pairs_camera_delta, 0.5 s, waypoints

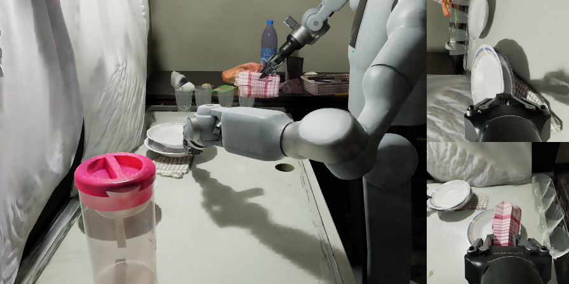R 178 -250 1584, -70 70 12, -8 -25 97, 36. L -87 10 1271, -28 16 95, 19 97 -11, 3. Camera 553, 0 -93 -38

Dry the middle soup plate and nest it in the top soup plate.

R: position x=+0 y=+0 z=+0 grip=-5 | L: position x=-5 y=+20 z=+5 rotation rx=+0.1 ry=+0.3 rz=-0.7 grip=+13
